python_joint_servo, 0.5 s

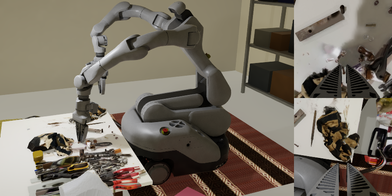R joints 69 -51 -138 -103 152 -53 -42, 429 -244 143, 0 0 -100, 25 -97 0, 21. L joints -43 18 138 -58 -11 -18 -45, 603 158 16, 12 -1 -99, -57 82 -8, 14. Base. Camera 670 1800 844, -24 -91 -34, -97 26 0
right.servo_j([1.202, -0.891, -2.401, -1.805, 2.647, -0.916, -0.733])
right.gripper.move(0.021)
left.servo_j([-0.751, 0.314, 2.406, -1.005, -0.192, -0.322, -0.779])
left.gripper.move(0.014)
base.move(0.000, 0.000, 0.000)

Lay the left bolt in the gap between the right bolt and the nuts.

right.gripper.move(0.023)
left.servo_j([-0.749, 0.313, 2.407, -1.003, -0.189, -0.318, -0.772])
left.gripper.move(0.000)
base.move(0.000, 0.000, 0.001)
